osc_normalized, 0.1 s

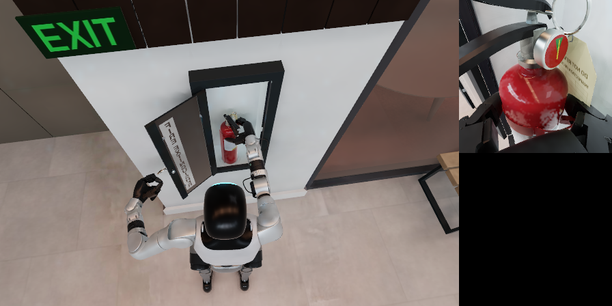R 467 -16 947, 22 93 -28, 97 -23 0, 74, tips -16 41 135, -18 128 129, -48 46 59. L 235 265 918, 16 -97 16, 99 16 -2, 0, tips -1 80 121, 1 86 128, 45 45 60. Camera -199 -20 1946, 48 1 -87, -2 -100 -2

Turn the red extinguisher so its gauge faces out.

[-0.001, -0.001, -0.003, 0.002, -0.001, -0.107, -0.06, 0.000, 0.000, 0.000, 0.000, 0.000, 0.000, 0.000, 0.000, 0.000, 0.000, 0.000, 0.000, 0.000, 0.000, 0.000, 1.00, 0.000, 0.000, 0.000, 0.000, 0.000, 0.000, 0.000, 0.000, 0.000]
